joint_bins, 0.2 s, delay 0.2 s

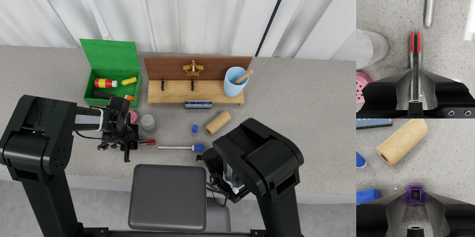R joints 34 126 22 48 26 -145, 287 -153 16, 63 -11 -77, -16 -99 1, 25. L joints -11 125 57 -18 12 -103, 318 152 17, 1 -22 -98, -100 -4 0, 16. Camera 90 -10 814, 37 2 -93, 0 -100 -2

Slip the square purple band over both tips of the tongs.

128 120 127 121 127 129 36 128 128 128 128 128 128 8
